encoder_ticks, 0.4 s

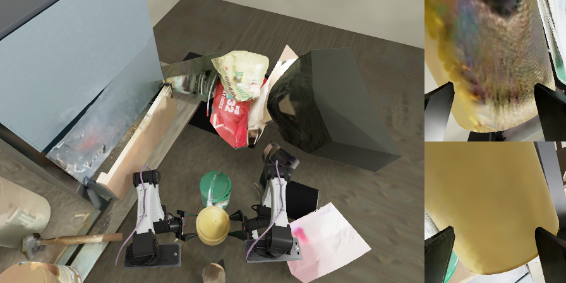R joints -11 187 64 -3 -60 75, 144 -91 136, -13 90 -41, -92 5 39, 87. L joints 7 186 46 58 58 -73, 158 84 145, 16 -84 -52, 93 -5 37, 87. Camera -100 -9 1383, 52 -1 -86, -4 -100 -2
1924,4179,2781,2017,1369,2907,87,2123,4164,2568,2708,2710,1217,87

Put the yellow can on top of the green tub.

1913,4149,2735,1874,1337,2814,87,2127,4149,2576,2613,2906,1254,87
